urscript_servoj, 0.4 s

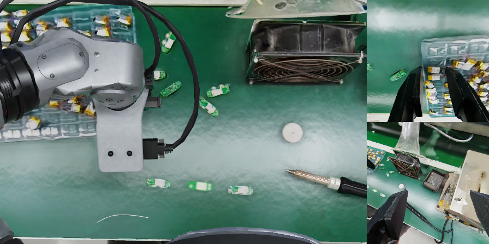R joints 39 -62 -97 -34 70 80 54, 165 -277 265, 72 34 -61, 39 -92 -5, 80. L joints -88 58 -102 -7 21 -25 -55, 234 114 21, -1 0 -100, -5 100 0, 29. Camera 109 39 753, 14 1 -99, 3 -100 0
servoj([0.6782, -1.0856, -1.6891, -0.5888, 1.2228, 1.4037, 0.9363]) # right
rq_move(0) # right
servoj([-1.5433, 1.0133, -1.7748, -0.1186, 0.3674, -0.4411, -0.9649]) # left
rq_move(161) # left

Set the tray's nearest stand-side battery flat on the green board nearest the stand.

servoj([-1.5402, 1.0118, -1.7776, -0.1240, 0.3719, -0.4334, -0.9676]) # left
rq_move(199) # left
